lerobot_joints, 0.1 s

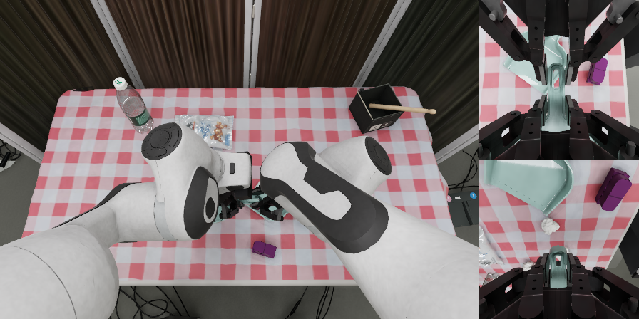R joints 25 -7 -7 -151 55 141 16, 395 -40 160, -1 55 -84, -100 -2 -1, 23. L joints -28 -7 0 -150 -34 149 43, 394 7 162, 1 -34 -94, -100 -4 0, 23. Camera 186 -15 890, 39 3 -92, 5 -100 -1
{"right_j1.pos": 25.3, "right_j2.pos": -6.5, "right_j3.pos": -7.1, "right_j4.pos": -151.1, "right_j5.pos": 55.3, "right_j6.pos": 141.4, "right_j7.pos": 16.4, "right_grip.pos": 27, "left_j1.pos": -28.3, "left_j2.pos": -6.6, "left_j3.pos": 0.4, "left_j4.pos": -149.8, "left_j5.pos": -34.3, "left_j6.pos": 148.6, "left_j7.pos": 43.5, "left_grip.pos": 27}

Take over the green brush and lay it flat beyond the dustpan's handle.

{"right_j1.pos": 25.2, "right_j2.pos": -6.5, "right_j3.pos": -7.1, "right_j4.pos": -151.1, "right_j5.pos": 55.2, "right_j6.pos": 141.5, "right_j7.pos": 16.4, "right_grip.pos": 0, "left_j1.pos": -28.2, "left_j2.pos": -6.9, "left_j3.pos": 0.5, "left_j4.pos": -149.7, "left_j5.pos": -33.9, "left_j6.pos": 148.0, "left_j7.pos": 43.8, "left_grip.pos": 60}
